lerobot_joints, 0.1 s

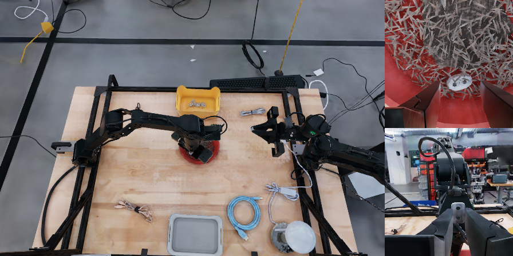R joints -28 22 2 30 -28 6, 51 -203 237, 1 99 14, 100 -1 -1, 8. L joints 7 132 105 -63 0 -45, 40 20 28, -1 0 -100, -62 -78 1, 30. Camera -311 7 1015, 43 1 -91, 2 -100 0
{"right_j1.pos": -27.8, "right_j2.pos": 22.3, "right_j3.pos": 2.3, "right_j4.pos": 29.9, "right_j5.pos": -27.9, "right_j6.pos": 6.4, "right_grip.pos": 10, "left_j1.pos": 7.1, "left_j2.pos": 131.9, "left_j3.pos": 104.7, "left_j4.pos": -62.8, "left_j5.pos": -0.3, "left_j6.pos": -44.6, "left_grip.pos": 37}

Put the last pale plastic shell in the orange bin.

{"right_j1.pos": -27.8, "right_j2.pos": 22.3, "right_j3.pos": 2.3, "right_j4.pos": 29.9, "right_j5.pos": -27.9, "right_j6.pos": 6.4, "right_grip.pos": 0, "left_j1.pos": 7.0, "left_j2.pos": 132.2, "left_j3.pos": 103.0, "left_j4.pos": -60.9, "left_j5.pos": 0.0, "left_j6.pos": -44.6, "left_grip.pos": 38}
